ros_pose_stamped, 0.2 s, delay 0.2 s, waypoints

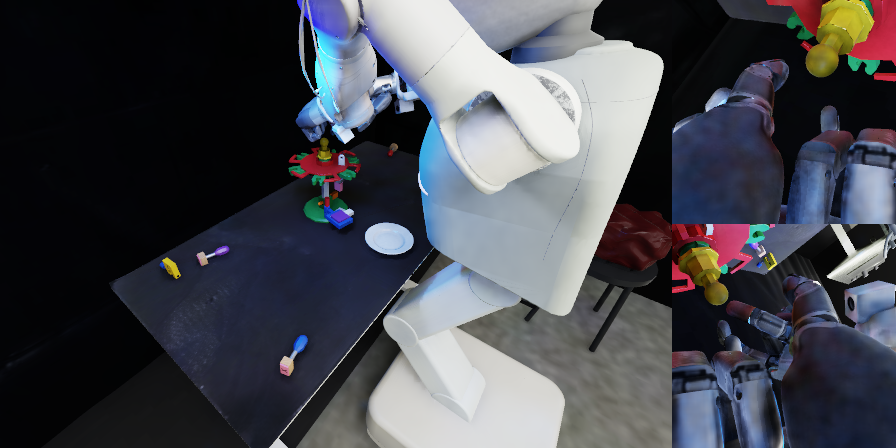R 444 -40 304, 12 60 -79, -99 0 -15, 60, tips -54 -59 203, -53 -133 204, -26 -75 100, -5 -78 93, 13 -85 83. L 507 17 277, 25 -48 -84, 87 49 -2, 46, tips -48 69 198, -47 124 199, -25 77 99, -4 79 94, 15 84 84. Camera -80 660 622, 51 -60 -62, -77 -64 0
right_pose: {position: {x: 0.4439, y: -0.0402, z: 0.3040}, orientation: {x: -0.686, y: 0.653, z: 0.170, w: 0.272}}
right_gripper: {position: 0.0604}
right_thumb: {thumb_x: -0.0545, thumb_y: -0.0594, thumb_z: 0.2033}
right_index: {index_x: -0.0526, index_y: -0.1327, index_z: 0.2035}
right_middle: {middle_x: -0.0256, middle_y: -0.0754, middle_z: 0.1002}
right_ring: {ring_x: -0.0046, ring_y: -0.0778, ring_z: 0.0934}
right_little: {little_x: 0.0135, little_y: -0.0846, little_z: 0.0833}
left_pose: {position: {x: 0.5070, y: 0.0171, z: 0.2765}, orientation: {x: 0.479, y: 0.831, z: -0.153, w: 0.239}}
left_gripper: {position: 0.0463}
left_thumb: {thumb_x: -0.0479, thumb_y: 0.0687, thumb_z: 0.1982}
left_index: {index_x: -0.0468, index_y: 0.1239, index_z: 0.1990}
left_middle: {middle_x: -0.0246, middle_y: 0.0766, middle_z: 0.0993}
left_ring: {ring_x: -0.0044, ring_y: 0.0787, ring_z: 0.0943}
left_little: {little_x: 0.0149, little_y: 0.0840, little_z: 0.0841}

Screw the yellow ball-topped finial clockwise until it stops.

right_pose: {position: {x: 0.4439, y: -0.0402, z: 0.3044}, orientation: {x: -0.686, y: 0.653, z: 0.170, w: 0.273}}
right_gripper: {position: 0.0629}
right_thumb: {thumb_x: -0.0540, thumb_y: -0.0606, thumb_z: 0.2033}
right_index: {index_x: -0.0524, index_y: -0.1321, index_z: 0.2035}
right_middle: {middle_x: -0.0257, middle_y: -0.0755, middle_z: 0.1001}
right_little: {little_x: 0.0134, little_y: -0.0847, little_z: 0.0833}
left_pose: {position: {x: 0.5022, y: 0.0187, z: 0.2754}, orientation: {x: 0.409, y: 0.876, z: -0.109, w: 0.232}}
left_gripper: {position: 0.0489}
left_thumb: {thumb_x: -0.0479, thumb_y: 0.0688, thumb_z: 0.1982}
left_index: {index_x: -0.0468, index_y: 0.1238, index_z: 0.1990}
left_little: {little_x: 0.0148, little_y: 0.0841, little_z: 0.0841}
